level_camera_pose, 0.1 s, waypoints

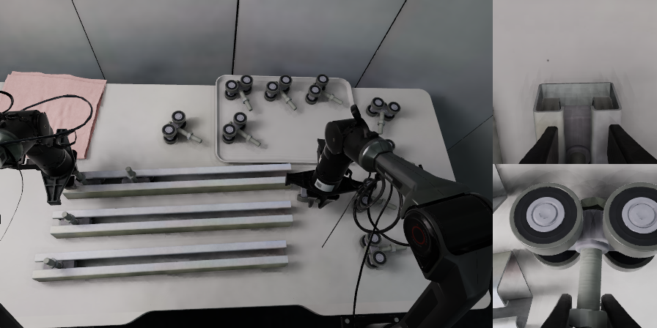R 225 780 275, -2 97 -23, 100 0 -10, 17. L -324 789 315, 0 100 0, -9 0 100, 30. Camera 843, 8 90 42, 100 -9 0
R556695319498597477600500490017 L419697329500600500491500600030

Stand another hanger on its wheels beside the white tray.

R557695319498597476599499488000 L419701327500600499492501600030
